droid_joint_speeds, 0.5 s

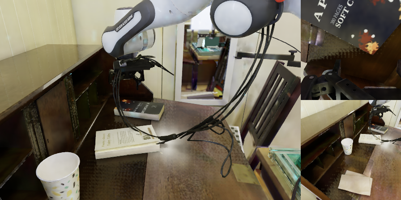R joints -11 52 -37 -76 28 130 22, 617 -485 77, 7 -20 -98, 94 34 -1, 88. Camera 443 396 428, 7 -91 -41, -100 -8 0

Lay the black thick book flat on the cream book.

[0.00, 0.00, 0.00, 0.00, 0.00, 0.00, 0.00, 0.00]
